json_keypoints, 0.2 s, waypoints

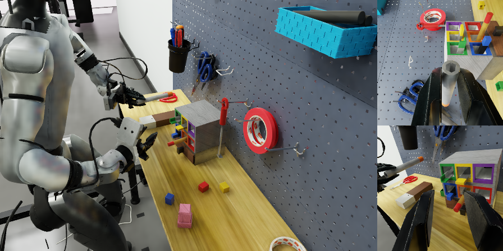R 216 -45 155, 67 74 2, 73 -66 -19, 31. L 218 144 150, 67 -74 0, -1 -1 -100, 15. Camera 162 -711 605, 20 81 -55, 97 -24 0
{"right": {"points": [135.1, -133.6, 152.3, 197.3, -28.1, 159.4, 234.5, -61.7, 149.6]}, "left": {"points": [137.3, 232.6, 149.5, 217.8, 143.5, 132.5, 218.1, 144.0, 167.4]}}

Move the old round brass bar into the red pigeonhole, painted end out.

{"right": {"points": [143.3, -118.7, 153.9, 209.9, -15.9, 146.3, 243.5, -51.8, 130.7]}, "left": {"points": [137.1, 232.6, 149.5, 217.7, 143.6, 139.8, 217.9, 143.9, 159.8]}}
